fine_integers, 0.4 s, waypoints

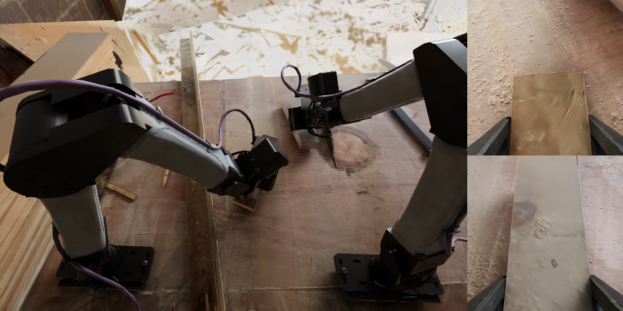R 447 -179 45, 66 13 -74, 20 -98 0, 55. L 261 -47 34, 65 -27 -71, -38 -92 0, 58. Camera -83 3 562, 59 4 -81, 4 -100 -2
44730,-17900,4534,-28473,-2886,-11131,5511,26064,-4713,3415,27200,-5411,11196,5774

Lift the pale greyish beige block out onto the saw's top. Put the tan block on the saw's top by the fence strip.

44722,-17927,3209,-28598,-3039,-10819,1465,25902,-4392,2224,27196,-5550,11135,1679
